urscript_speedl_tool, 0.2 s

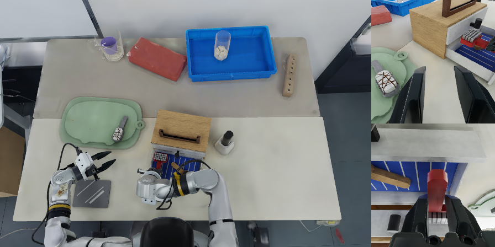R -107 1011 206, 9 86 50, -98 0 18, 16. L -263 962 243, 81 25 53, 54 0 -84, 27. Camera 1085, -1 94 35, 100 1 0

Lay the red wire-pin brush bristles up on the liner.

speedl(in_tool([-0.007, -0.001, 0.020, 0.00, 0.00, 0.00]), a=5) # right
rq_move(255) # right
speedl(in_tool([0.000, 0.000, 0.000, 0.00, 0.00, 0.00]), a=5) # left
rq_move(168) # left
